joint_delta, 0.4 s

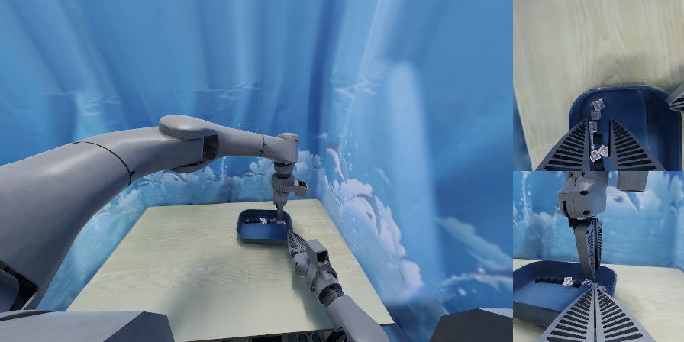R joints -124 -4 -9 -133 -7 -5 5, 269 -106 73, 94 23 -26, 24 -97 0, 0. L joints -21 1 104 -75 -33 63 -54, 373 -77 66, 9 -1 -100, -99 13 -9, 29. Base. Camera -120 24 602, 86 1 -51, 0 -100 -1

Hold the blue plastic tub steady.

R501500501507501506500500 L518489506527507485505501 B500500500
